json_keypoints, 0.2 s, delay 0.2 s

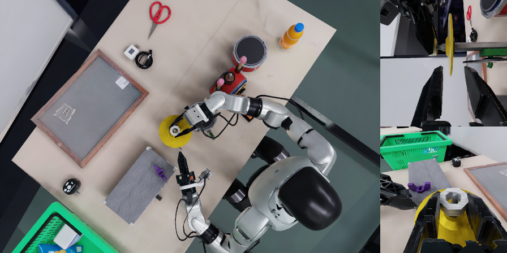R 353 133 195, 13 96 -25, 99 -14 0, 32. L 283 173 159, 89 -47 -2, -2 1 -100, 25. Camera 257 149 1194, 7 -6 -100, -66 -75 0
{"right": {"points": [337.2, 18.0, 224.5, 327.7, 136.7, 195.0, 378.9, 129.6, 195.0]}, "left": {"points": [176.4, 229.1, 161.0, 282.2, 173.5, 136.2, 282.9, 173.0, 181.5]}}

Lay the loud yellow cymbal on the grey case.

{"right": {"points": [336.8, 18.2, 231.0, 343.9, 134.8, 202.0, 363.7, 131.9, 201.9]}, "left": {"points": [176.4, 229.4, 161.1, 282.3, 173.8, 136.2, 283.0, 173.3, 181.8]}}
